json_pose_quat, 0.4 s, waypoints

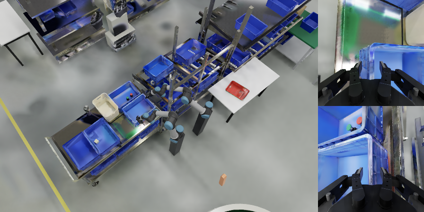R 726 313 689, 33 47 -82, 0 -86 -50, 44. L 502 666 695, 36 28 -89, 93 2 38, 44. Camera -705 1328 3835, 34 -30 -89, -65 -76 1
{"right": {"position": [0.726, 0.313, 0.689], "rotation": [0.257, -0.952, 0.041, -0.163], "gripper": 0.044}, "left": {"position": [0.502, 0.666, 0.695], "rotation": [0.036, 0.659, 0.714, 0.232], "gripper": 0.044}}

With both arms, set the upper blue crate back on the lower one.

{"right": {"position": [0.730, 0.318, 0.682], "rotation": [0.257, -0.952, 0.042, -0.164]}, "left": {"position": [0.506, 0.670, 0.685], "rotation": [0.036, 0.659, 0.715, 0.231]}}
